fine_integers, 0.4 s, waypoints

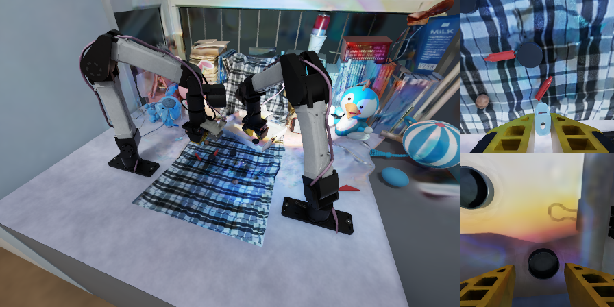R 305 -74 33, 18 -9 -98, -37 -93 2, 43. L 125 102 87, 0 1 -100, -99 11 1, 12. Camera -417 -215 532, 73 26 -63, 33 -94 -1
30538,-7368,3330,30177,-5762,2928,4296,12466,10219,8718,-20920,23405,143,1233

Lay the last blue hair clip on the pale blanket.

22816,-560,9330,31043,-2118,1216,2663,14167,20373,8718,-28004,14124,8,0
